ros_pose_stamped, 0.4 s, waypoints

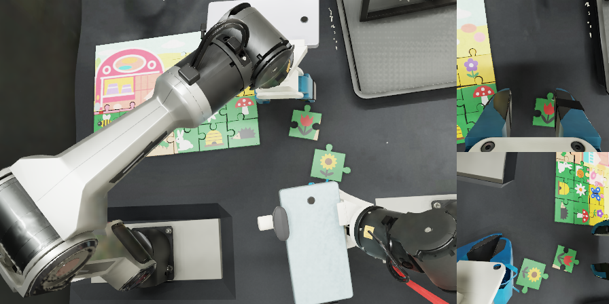R 56 -11 31, 28 50 -82, 95 0 32, 0. L 240 -17 52, 22 -12 -97, -15 -99 9, 56. Camera 1 0 703, 23 14 -96, -9 -98 -16
right_pose: {position: {x: 0.0555, y: -0.0112, z: 0.0308}, orientation: {x: -0.646, y: -0.702, z: -0.292, w: 0.069}}
right_gripper: {position: 0.0000}
left_pose: {position: {x: 0.2405, y: -0.0167, z: 0.0524}, orientation: {x: 0.990, y: -0.067, z: 0.113, w: 0.052}}
left_gripper: {position: 0.0565}

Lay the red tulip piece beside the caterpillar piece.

right_pose: {position: {x: 0.0555, y: -0.0110, z: 0.0306}, orientation: {x: -0.646, y: -0.702, z: -0.292, w: 0.068}}
left_pose: {position: {x: 0.2119, y: -0.0464, z: 0.0126}, orientation: {x: 0.988, y: -0.148, z: 0.050, w: 0.007}}
left_gripper: {position: 0.0575}
